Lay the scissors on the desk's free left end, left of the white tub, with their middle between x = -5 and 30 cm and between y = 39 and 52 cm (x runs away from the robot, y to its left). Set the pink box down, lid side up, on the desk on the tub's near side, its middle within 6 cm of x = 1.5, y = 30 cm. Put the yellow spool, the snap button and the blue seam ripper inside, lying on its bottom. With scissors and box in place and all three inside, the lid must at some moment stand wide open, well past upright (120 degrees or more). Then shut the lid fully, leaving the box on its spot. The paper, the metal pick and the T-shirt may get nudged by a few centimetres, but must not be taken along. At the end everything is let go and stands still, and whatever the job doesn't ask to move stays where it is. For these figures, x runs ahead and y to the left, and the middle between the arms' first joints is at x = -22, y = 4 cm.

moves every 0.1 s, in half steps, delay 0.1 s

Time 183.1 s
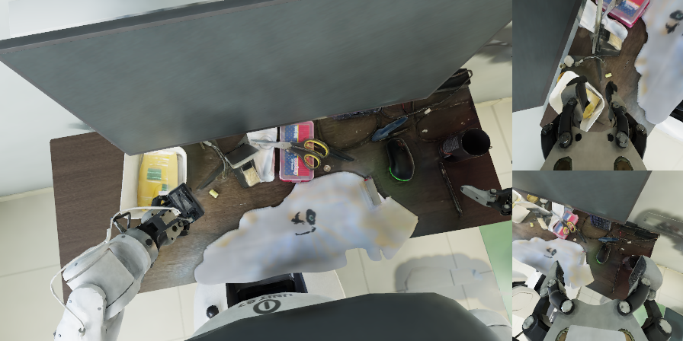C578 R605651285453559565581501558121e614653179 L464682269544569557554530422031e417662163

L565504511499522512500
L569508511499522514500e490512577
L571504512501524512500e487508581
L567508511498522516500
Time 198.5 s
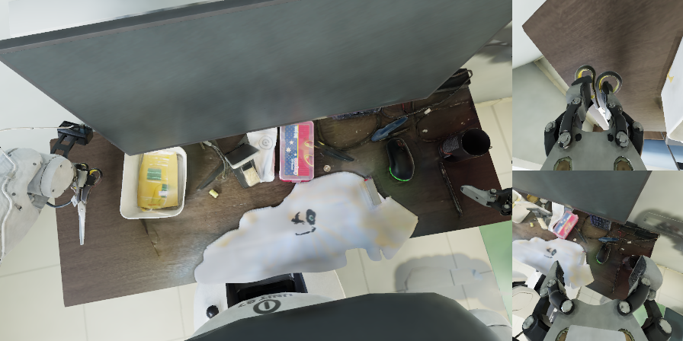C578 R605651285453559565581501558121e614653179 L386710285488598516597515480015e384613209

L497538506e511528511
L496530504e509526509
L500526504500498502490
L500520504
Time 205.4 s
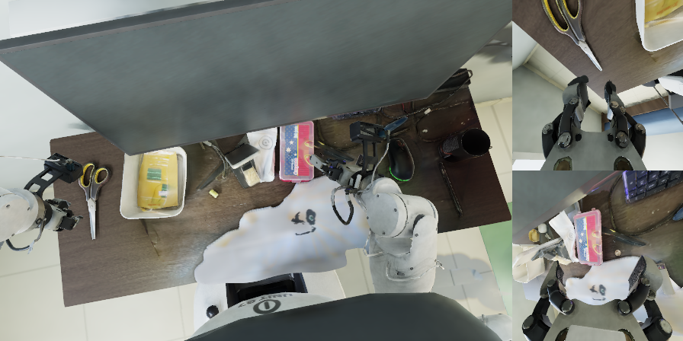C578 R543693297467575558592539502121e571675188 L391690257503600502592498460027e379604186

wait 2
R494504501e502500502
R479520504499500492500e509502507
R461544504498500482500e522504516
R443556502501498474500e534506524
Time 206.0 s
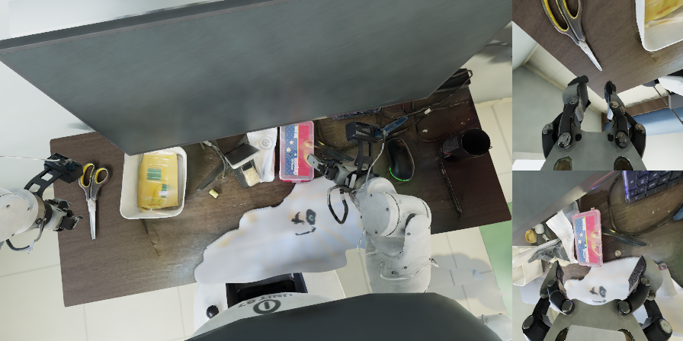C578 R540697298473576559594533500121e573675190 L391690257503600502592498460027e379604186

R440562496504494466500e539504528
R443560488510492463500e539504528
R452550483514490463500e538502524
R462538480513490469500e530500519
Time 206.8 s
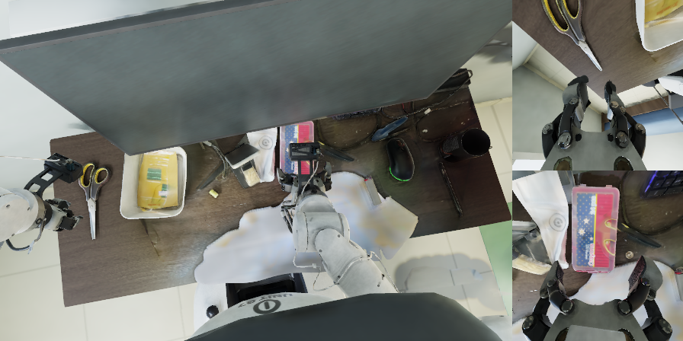C578 R528711295495575566600500507121e582676196 L391690257503600502592498460027e379604186

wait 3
R502508504
R501514506
R501516506
R503514508502500500500e486500484
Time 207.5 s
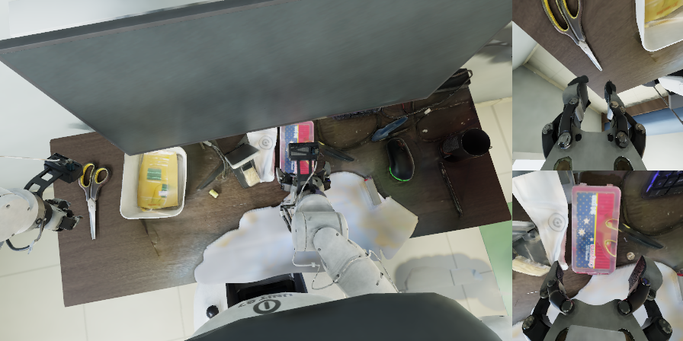C578 R528713295495574567600500507121e582676196 L391690257503600502592498460027e379604186

R503512508e482498482
R504512500
R502510500
R500510500
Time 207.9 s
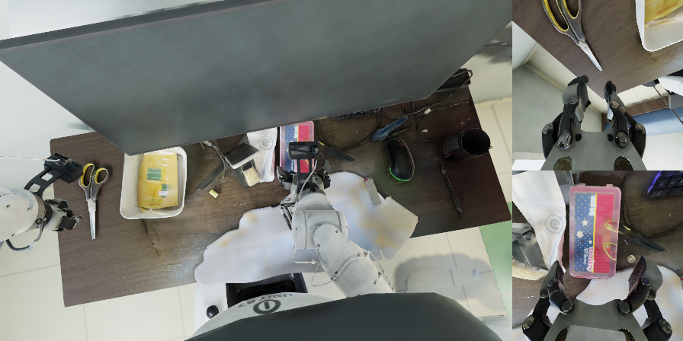C578 R528714297495574568600500508121e580676195 L391690257503600502592498460027e379604186

R500512502
R502510502
R502510504
R500508504e489500493
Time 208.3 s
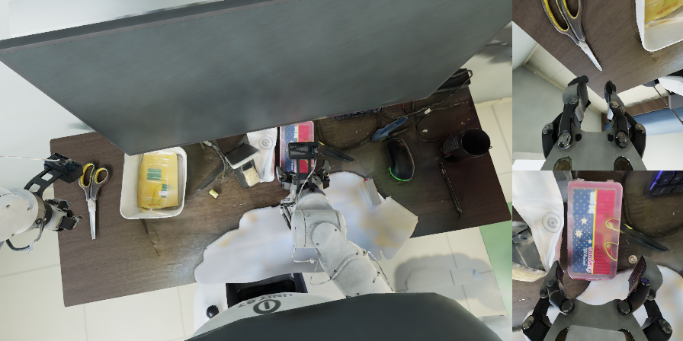C578 R528716297495574567600500508121e579676194 L391690257503600502592498460027e379604186

R500508504e487500491
R502506500
R506506501503500492500
R506504505504500484500
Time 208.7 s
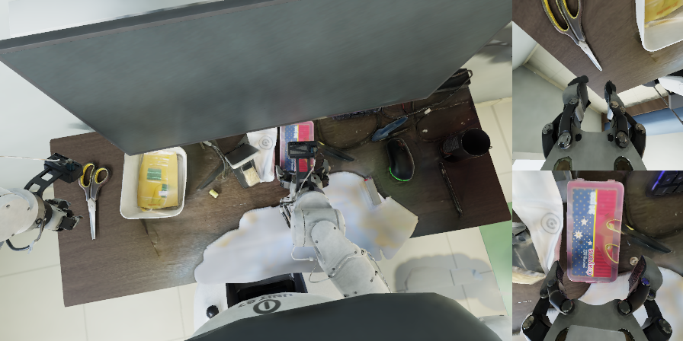C578 R529717298497573568600497507121e578676194 L391690257503600502592498460027e379604186

R502504504504500484500
R501504506503500486500
R504506504502500484500
R504506502502500484500
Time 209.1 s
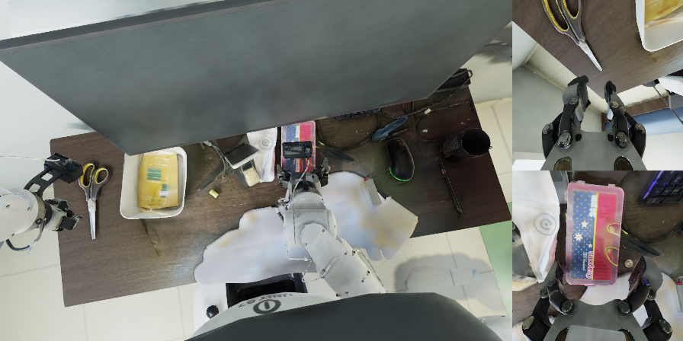C578 R530718299505571570599485507121e576677196 L391690257503600502592498460027e379604186

R498500504503500492500
Re491500493
Re491500491
hold
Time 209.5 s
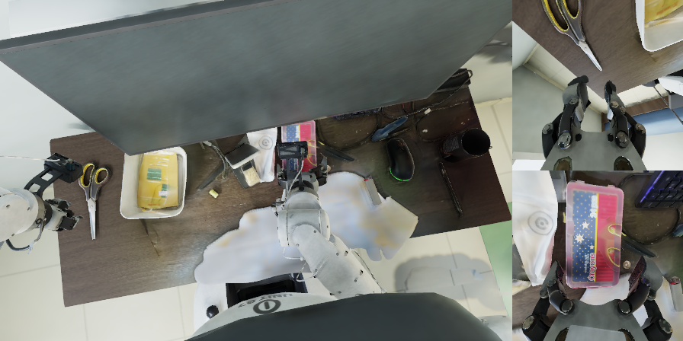C578 R529717300508570571598482507121e575677197 L391690257503600502592498460027e379604186

R502504496
R502504498
hold
hold
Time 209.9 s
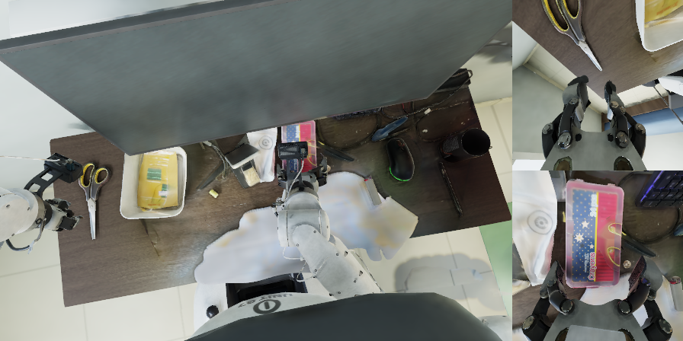C578 R529718300508570571598482507121e575677196 L391690257503600502592498460027e379604186

hold
hold
R500500500500500500464
R500500500500500500464
R500500500500500500474
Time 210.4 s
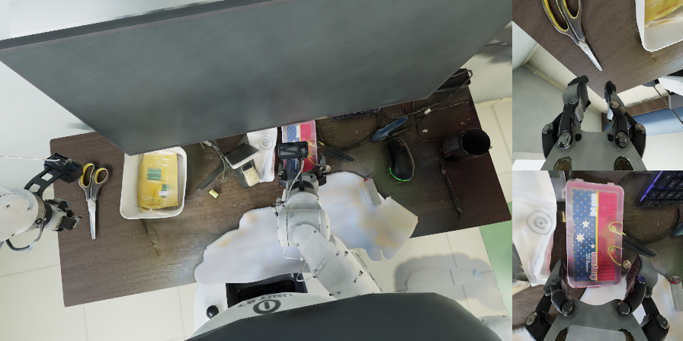C578 R529718300508570571598482507106e575677196 L391690257503600502592498460027e379604186

R500500500500500500484
R500500500500500500484
R500500500500500500484
R504488496
R507478493
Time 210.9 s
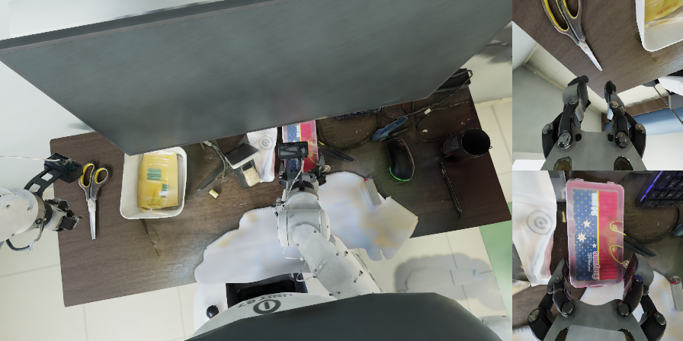C578 R529718300508570571598482507101e575677196 L391690257503600502592498460027e379604186

R509470493
R506478497
R506476497
R507472495
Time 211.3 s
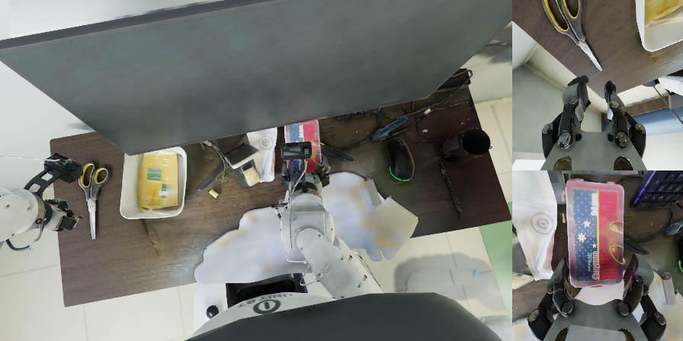C578 R531714298508570571598482507101e576676195 L391690257503600502592498460027e379604186

R507468495
R504476496
R502488498
R500496500
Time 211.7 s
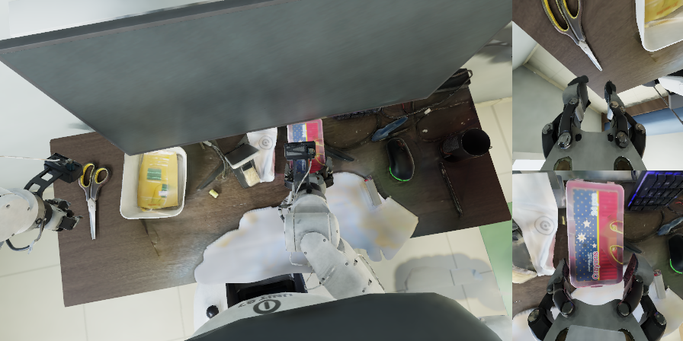C578 R532709297508570571598482507101e577676194 L391690257503600502592498460027e379604186

hold
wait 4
R502498500500498500490e506500503
R508502503498492498490e516500504
R515510506495484493490e531498509
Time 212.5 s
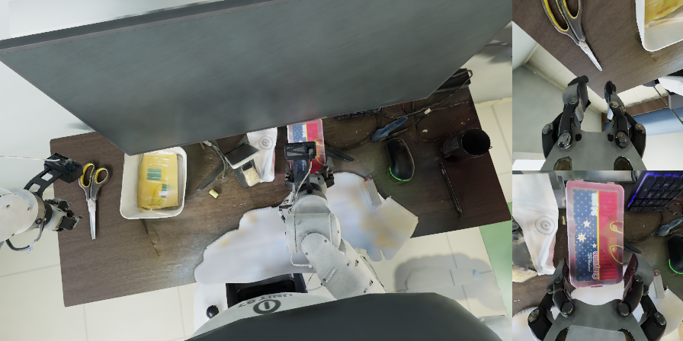C578 R532709297507570571598482509101e578676194 L391690257503600502592498460027e379604186

R527514509495478489490e547496513
R535512512493472487490e562490519
R541508512494464485490e574486524
R545504513494460483490e584478527
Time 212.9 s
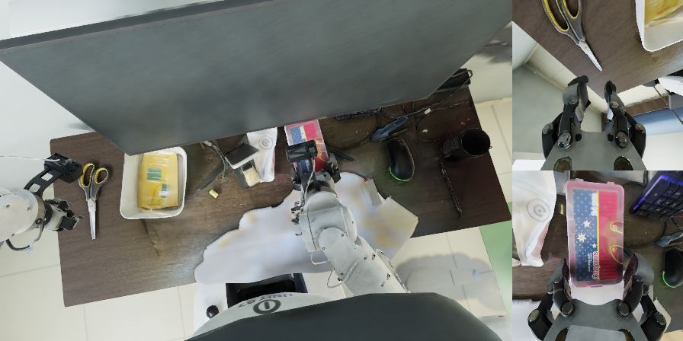C578 R537712298497574567591475532101e590674198 L391690257503600502592498460027e379604186

R547498509492456481490e587470531
R544490505492450481490e591462534
R544480503494446481490e593452538
R541472496494444479490e590444540
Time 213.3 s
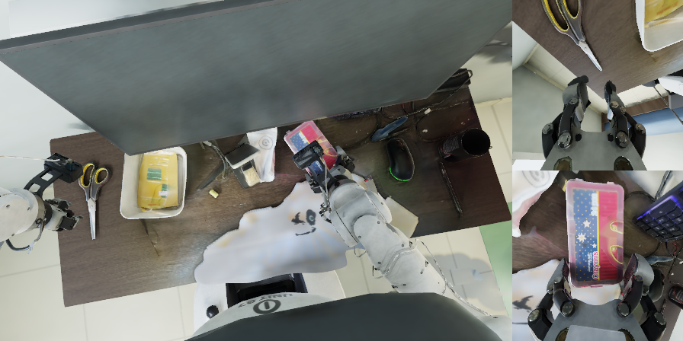C578 R544712299485579560573469560101e605668204 L391690257503600502592498460027e379604186

R535466488492444479490e586436543
R530460481492442479490e580430545
R527454477492440479490e572426544
R523452470492442481490e564422541
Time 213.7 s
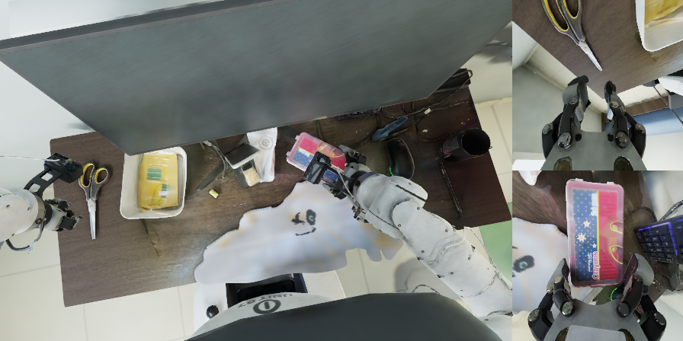C578 R550705295473586544537467587101e621656212 L391690257503600502592498460027e379604186

R520450466494446483490e554422538
R518454462494448483490e545424535
R517460457492452485490e535430530
R514464461491460487490e527438527
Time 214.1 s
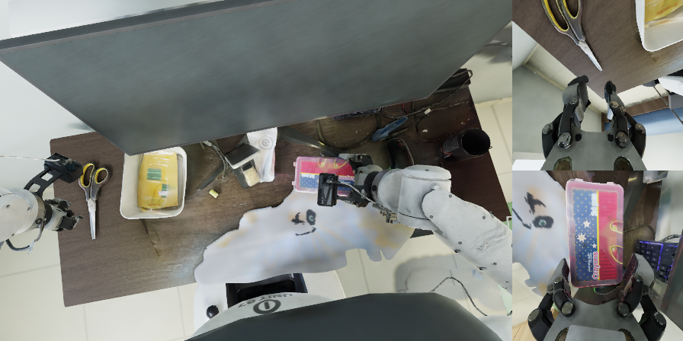C578 R553696286469592524491472596101e632640220 L391690257503600502592498460027e379604186

R511470469493468489490e520448522
R510478479497476492490e512460515
R507484489499486494490e507476509
R503494494500494498490e504490502
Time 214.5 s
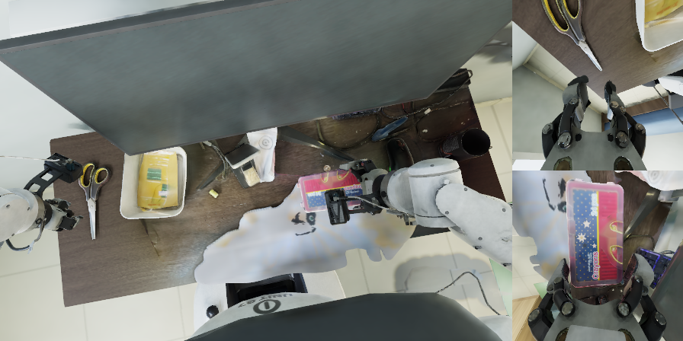C578 R555691281471595515473477593101e635632223 L391690257503600502592498460027e379604186

hold
hold
hold
hold
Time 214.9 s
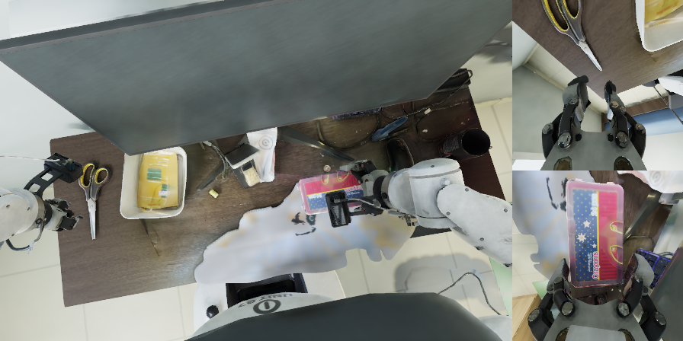C578 R554691281471594516472476593101e636631223 L391690257503600502592498460027e379604186

R498500500500500502490e500500502
R488502499495504506490e498506502
R476508497493508511490e494518503
R458510496490510517490e488530501
R443512492488512523490e484538502
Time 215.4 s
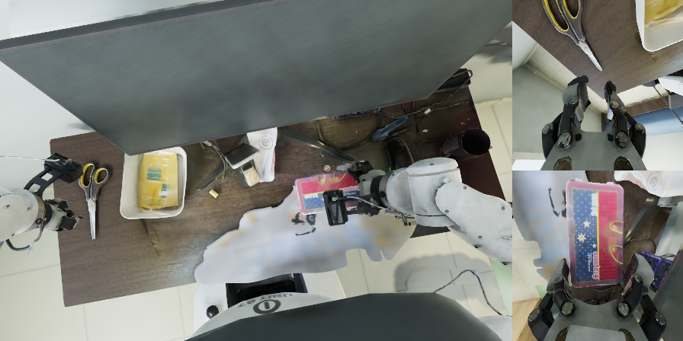C578 R551692280467593513477478595101e635633224 L391690257503600502592498460027e379604186

R426510492485514529490e477544506
R410508491483516532490e473550511
R395504489480514536490e464556518
R379500485478512538490e457558526
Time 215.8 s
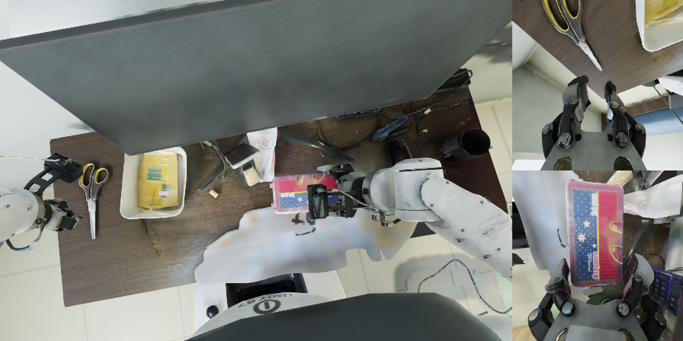C578 R533694278447584507492487599101e629643226 L391690257503600502592498460027e379604186

R367494484478510538490e448558535
R356484477478506536490e441556544
R348476470476502536490e432552551
R343472461477498532490e425546559
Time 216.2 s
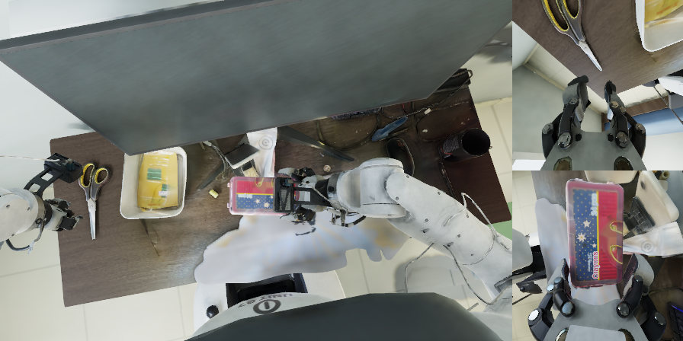C578 R509693274430571499499500600101e620653232 L391690257503600502592498460027e379604186

R344470451479496528490e419536566
R345468440484492522490e414524571
R354474430486488517490e409512577
R365480422491484511490e405500579
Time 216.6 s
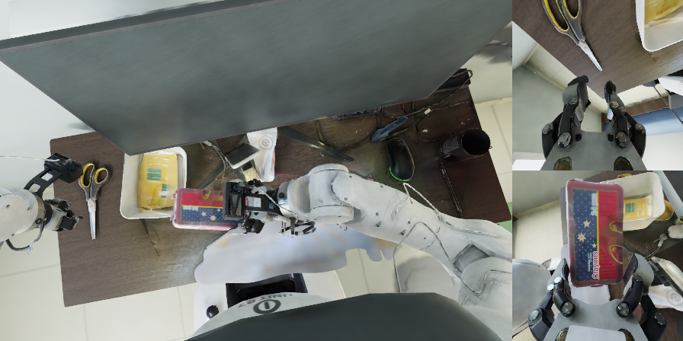C578 R478688263418556488496515599101e604659245 L391690257503600502592498460027e379604186

R380492419495484506490e405486579
R396504417502484500490e405474577
R416520423509484493490e406464571
R435534431513484489490e409454565
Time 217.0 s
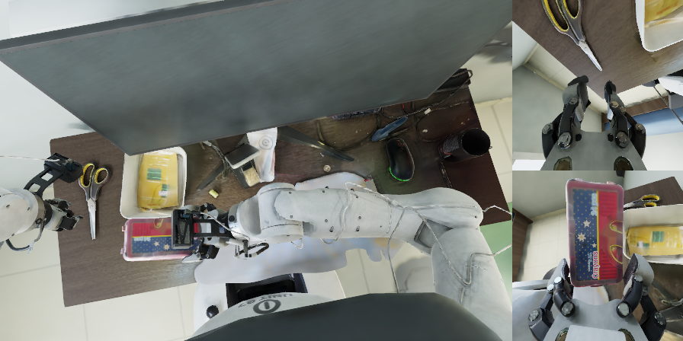C578 R454688246419554478485516597101e584655261 L391690257503600502592498460027e379604186

R452544445517486488490e414448557
R468556462522488486490e420442550
R480560480526490487490e425440542
R492562497528492485490e434440535
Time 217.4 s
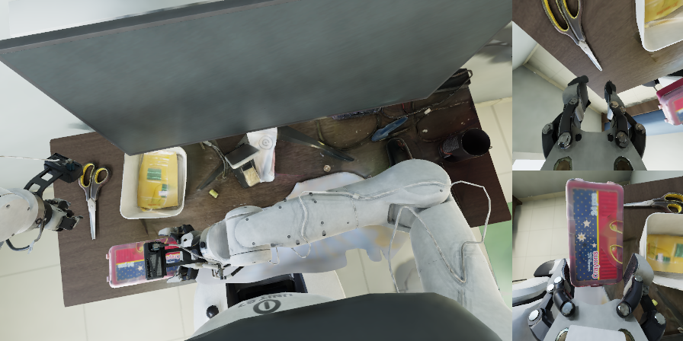C578 R446698237426564480478505597101e568645271 L391690257503600502592498460027e379604186

R499560510530492487490e441442526
R502552522527494489490e448448521
R507546529525496491490e458454516
R507534531523498492490e467462511
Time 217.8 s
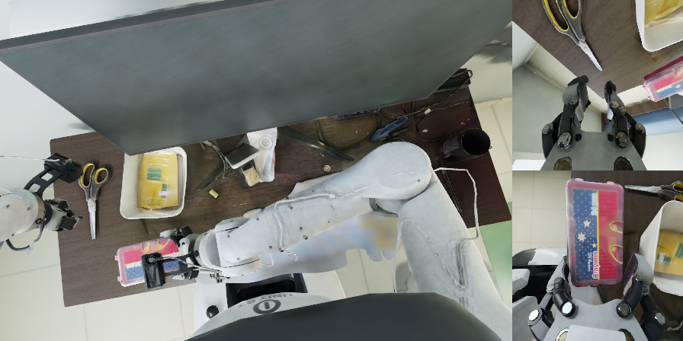C578 R447708241432573490475490596101e558636276 L391690257503600502592498460027e379604186

R505524525517498494490e475472505
R501512514510498497490e485482505
R499504508e494492501
hold
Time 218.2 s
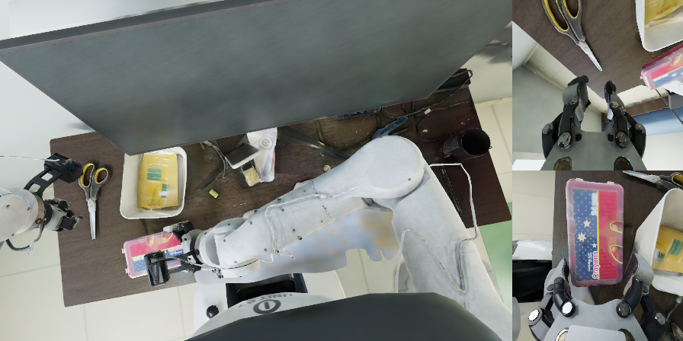C578 R448711244434575495473483595101e554632277 L391690257503600502592498460027e379604186

hold
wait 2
R498516502500502498490e490504497
R496544500503502490490e473510489
R496552498503502488490e467514487
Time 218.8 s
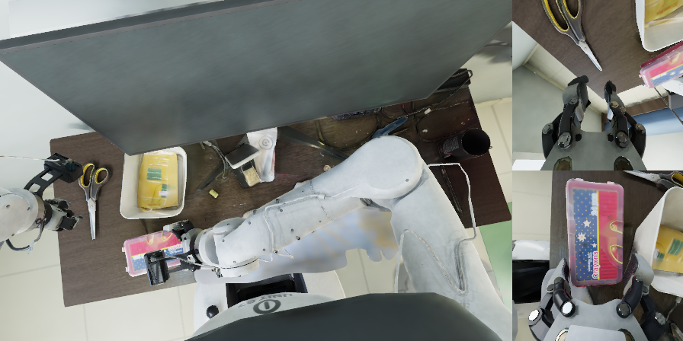C578 R447715245436577497474482595101e552632276 L391690257503600502592498460027e379604186

R499530494501500494490e481510490
R500508496
hold
hold
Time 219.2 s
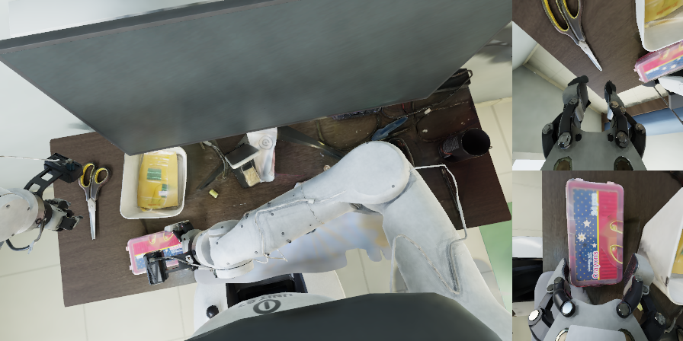C578 R447718244438579497473482595101e549633275 L391690257503600502592498460027e379604186

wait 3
R500500498500500500514
R500500498500500500510
R500498498500500500508
hold
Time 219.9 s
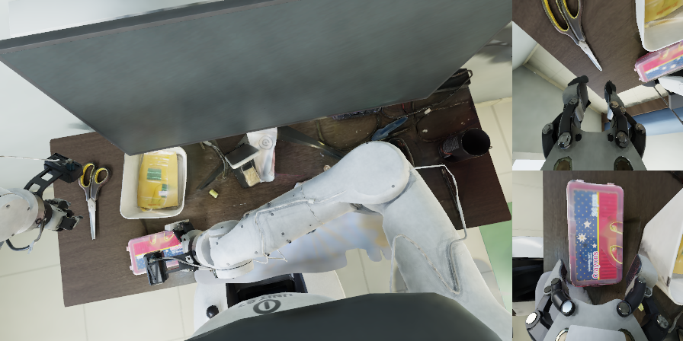C578 R447718244438579497473482595110e549633275 L391690257503600502592498460027e379604186

hold
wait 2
R514486503499502494500e512494505
R546456507494502483500e536478518
R569424511494500477500e558464526
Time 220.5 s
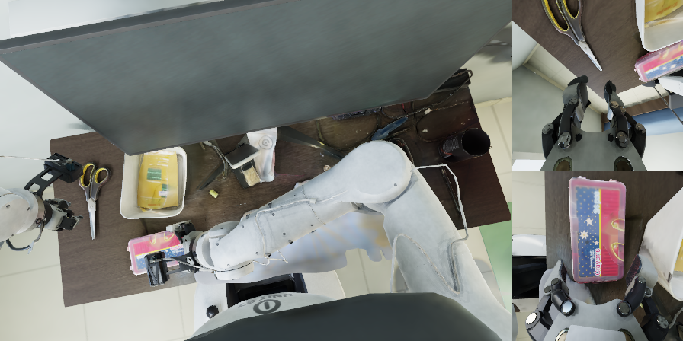C578 R452715243444583495473487595110e552632276 L391690257503600502592498460027e379604186

R559424516498500484500e552468522
R525456509e527482511
R506488505
hold
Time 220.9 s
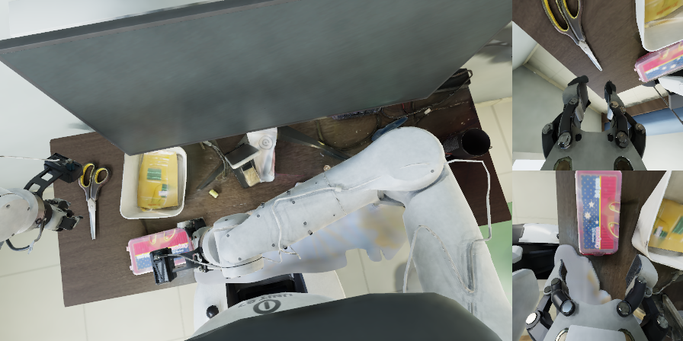C578 R459706245450586495472490595110e558628279 L391690257503600502592498460027e379604186

hold
hold
R510490503498500496460
R517482506499500492460
R517474508499500492460
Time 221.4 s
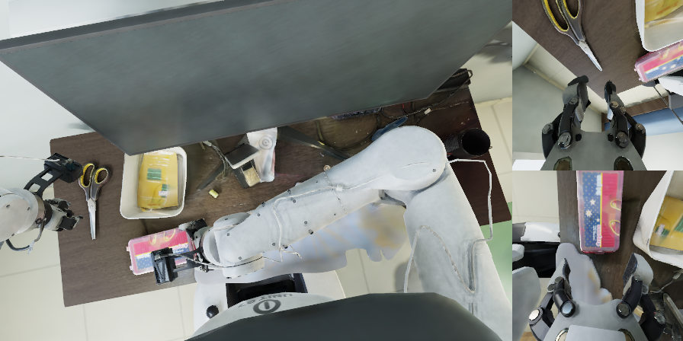C578 R461705245452587494472491595090e559627279 L391690257503600502592498460027e379604186

R517474506497500492460
R517474506497502490460
R514478505499502492472
R506486505500500498487
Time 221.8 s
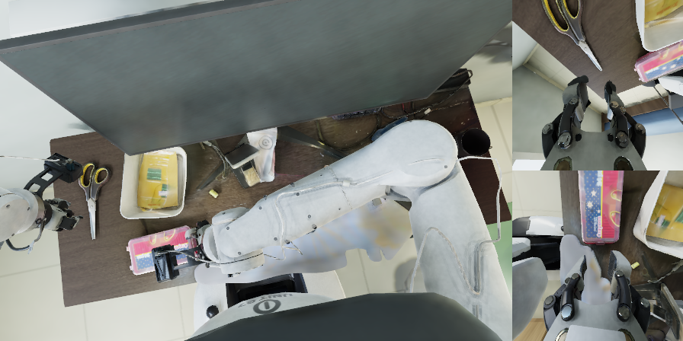C578 R465701246458591492472495596035e560623280 L391690257503600502592498460027e379604186

R502494502
hold
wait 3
R500498502e504504500
R504492504494498501500e520518498
